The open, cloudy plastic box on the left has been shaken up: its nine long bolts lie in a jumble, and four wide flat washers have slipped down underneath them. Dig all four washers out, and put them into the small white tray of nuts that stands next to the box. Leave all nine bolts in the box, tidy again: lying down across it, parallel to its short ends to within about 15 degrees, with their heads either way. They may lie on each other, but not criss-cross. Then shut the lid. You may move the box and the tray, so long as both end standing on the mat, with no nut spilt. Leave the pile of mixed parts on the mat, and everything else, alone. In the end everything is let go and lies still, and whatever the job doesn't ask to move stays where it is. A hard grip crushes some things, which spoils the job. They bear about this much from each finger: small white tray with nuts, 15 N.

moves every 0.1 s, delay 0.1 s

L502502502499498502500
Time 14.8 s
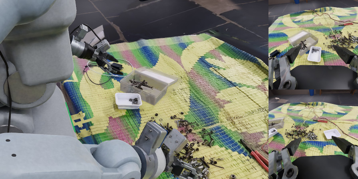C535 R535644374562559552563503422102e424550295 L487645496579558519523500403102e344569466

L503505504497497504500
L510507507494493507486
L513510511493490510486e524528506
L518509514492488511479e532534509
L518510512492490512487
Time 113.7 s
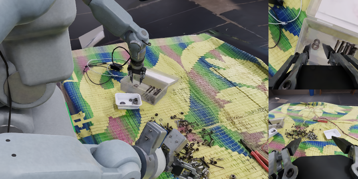C535 R535644374562559552563503422102e424550295 L503693538498596527597508477039e437563538

L501502501
L501504503
L500504503
L500505502
L500506501
L500506501
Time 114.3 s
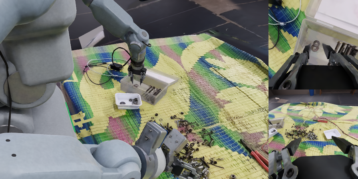C535 R535644374562559552563503422102e424550295 L503695539499596527597508478039e437564537

L499505501
L499504501
L499504501
L500505501
L500500500
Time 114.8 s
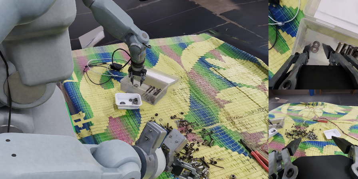C535 R535644374562559552563503422102e424550295 L504697539499596527597507478039e438565536

L500500500
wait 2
L499501500500500500494
L499501500500500500494
L499500500500500500487
L498500500500500500487
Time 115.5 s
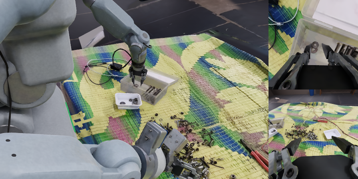C535 R535644374562559552563503422102e424550295 L504697539499596527597507478034e438565536

L498500500500500500487
L498500500500500500487
L499500500500500500487
L499500500500500500487
L499500500500500500494
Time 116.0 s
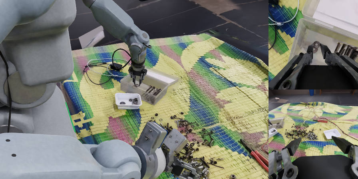C535 R535644374562559552563503422102e424550295 L504697539499596527597507478023e438565536

L500500500500500500494
L501490500500501501494
L502479500499501501504
L506462496497504500500
L507450491496506500500
